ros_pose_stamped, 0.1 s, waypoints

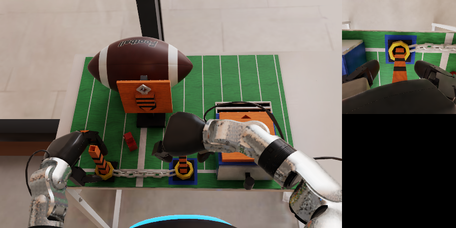R 304 -3 76, -1 -1 -100, 4 100 -1, 53, tips -15 51 130, -16 114 127, -48 44 59. L 307 183 54, -8 -51 -86, 99 -11 -2, 49, tips 12 57 125, 13 115 133, 47 44 55. Camera 3 -6 757, 52 3 -85, -3 -100 -5
right_pose: {position: {x: 0.3041, y: -0.0028, z: 0.0762}, orientation: {x: -0.019, y: -1.000, z: 0.003, w: 0.007}}
right_gripper: {position: 0.0527}
right_thumb: {thumb_x: -0.0149, thumb_y: 0.0513, thumb_z: 0.1300}
right_index: {index_x: -0.0165, index_y: 0.1135, index_z: 0.1275}
right_middle: {middle_x: -0.0482, middle_y: 0.0439, middle_z: 0.0590}
left_pose: {position: {x: 0.3073, y: 0.1834, z: 0.0542}, orientation: {x: 0.718, y: 0.643, z: -0.206, w: 0.170}}
left_gripper: {position: 0.0489}
left_thumb: {thumb_x: 0.0121, thumb_y: 0.0571, thumb_z: 0.1253}
left_index: {index_x: 0.0127, index_y: 0.1153, index_z: 0.1328}
left_middle: {middle_x: 0.0474, middle_y: 0.0443, middle_z: 0.0549}

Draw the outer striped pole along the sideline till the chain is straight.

right_pose: {position: {x: 0.3038, y: -0.0026, z: 0.0762}, orientation: {x: -0.018, y: -1.000, z: 0.004, w: 0.008}}
right_gripper: {position: 0.0109}
right_thumb: {thumb_x: -0.0141, thumb_y: 0.0573, thumb_z: 0.1297}
right_index: {index_x: -0.0155, index_y: 0.1099, index_z: 0.1271}
right_middle: {middle_x: -0.0482, middle_y: 0.0439, middle_z: 0.0589}
left_pose: {position: {x: 0.3073, y: 0.1830, z: 0.0544}, orientation: {x: 0.717, y: 0.643, z: -0.206, w: 0.170}}
left_gripper: {position: 0.0049}
left_thumb: {thumb_x: 0.0106, thumb_y: 0.0628, thumb_z: 0.1247}
left_index: {index_x: 0.0117, index_y: 0.1109, index_z: 0.1321}
